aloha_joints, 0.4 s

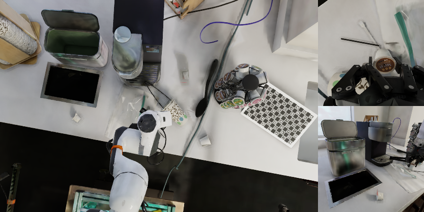R joints -11 7 2 -141 -7 156 27, 510 -76 35, 12 -6 -99, 50 87 1, 53. Camera 442 -100 1526, 9 1 -100, 16 -99 1
[-0.188, 0.123, 0.041, -2.462, -0.125, 2.727, 0.476, 0.60]

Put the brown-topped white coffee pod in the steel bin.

[-0.174, -0.075, 0.052, -2.471, -0.077, 2.539, 0.448, 0.16]
